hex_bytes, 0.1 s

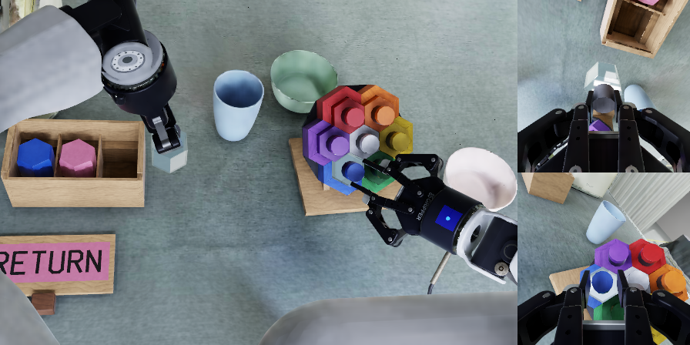R 248 738 486, -66 36 66, 40 -58 71, 33. L -30 668 484, 23 96 15, -36 -6 93, 28. Camera 845, 11 83 54, 99 -13 0

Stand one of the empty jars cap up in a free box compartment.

8127EB80680E80D7FCA188508517E68067EE828FFF
